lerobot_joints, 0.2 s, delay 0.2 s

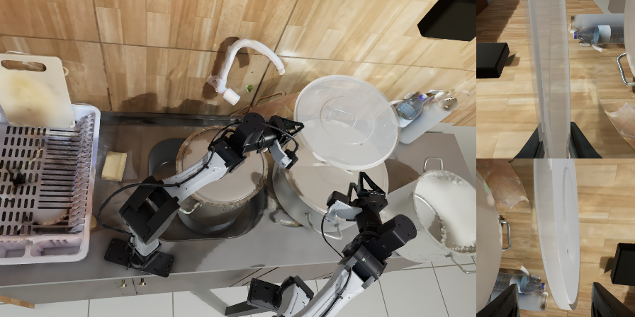R joints -32 47 61 -29 -45 -101, 274 -260 385, 95 24 -17, 16 5 99, 51. L joints -31 90 71 18 23 90, 395 -84 359, 59 -81 -2, -2 1 -100, 16. Camera -188 134 1161, 47 -9 -88, 23 -95 22
{"right_j1.pos": -31.6, "right_j2.pos": 46.9, "right_j3.pos": 61.3, "right_j4.pos": -28.7, "right_j5.pos": -45.3, "right_j6.pos": -100.9, "right_grip.pos": 52, "left_j1.pos": -31.1, "left_j2.pos": 90.1, "left_j3.pos": 71.4, "left_j4.pos": 17.6, "left_j5.pos": 22.5, "left_j6.pos": 89.9, "left_grip.pos": 16}

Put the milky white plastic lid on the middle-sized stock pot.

{"right_j1.pos": -22.0, "right_j2.pos": 48.8, "right_j3.pos": 53.8, "right_j4.pos": -11.7, "right_j5.pos": -35.4, "right_j6.pos": -101.6, "right_grip.pos": 49, "left_j1.pos": -31.1, "left_j2.pos": 90.1, "left_j3.pos": 71.4, "left_j4.pos": 17.6, "left_j5.pos": 22.5, "left_j6.pos": 89.9, "left_grip.pos": 0}
